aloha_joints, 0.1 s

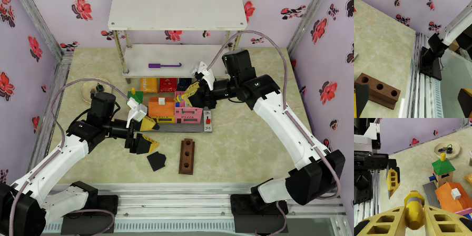R joints 25 80 80 -43 -49 -23, 270 -43 317, 11 88 -45, 96 -22 -19, 15. L joints -25 62 42 -20 65 7, 174 60 240, -7 -96 -28, -87 -8 48, 89. Camera -166 -4 952, 49 -1 -87, -1 -100 0
[-0.444, 1.074, 0.733, -0.341, 1.130, 0.115, 0.96, 0.434, 1.402, 1.395, -0.747, -0.855, -0.398, 0.16]

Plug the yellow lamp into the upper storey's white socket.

[-0.539, 1.035, 0.755, -0.593, 0.951, 0.233, 0.96, 0.457, 1.562, 1.620, -1.092, -0.682, -0.660, 0.00]
